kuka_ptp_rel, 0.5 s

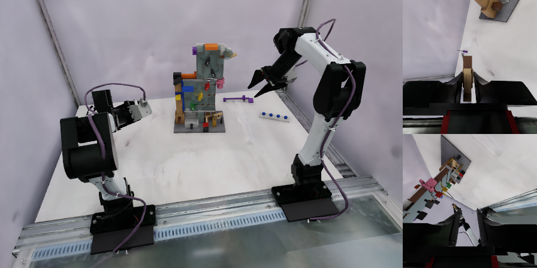R joints 1 87 94 -77 -21 72, 306 -208 266, 30 37 -88, -86 -31 -42, 40. L joints 6 67 35 5 31 75, 366 286 171, 81 -43 -40, -54 -28 -79, 26. Camera -472 137 727, 76 -14 -63, -17 -98 0

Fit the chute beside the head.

R: PTP_REL {A1 -0.86, A2 2.09, A3 -1.37, A4 -1.49, A5 -6.23, A6 6.95}
R: GRIP(39.8)
L: PTP_REL {A1 -11.12, A2 5.92, A3 2.59, A4 7.56, A5 -4.47, A6 5.00}
L: GRIP(0.0)
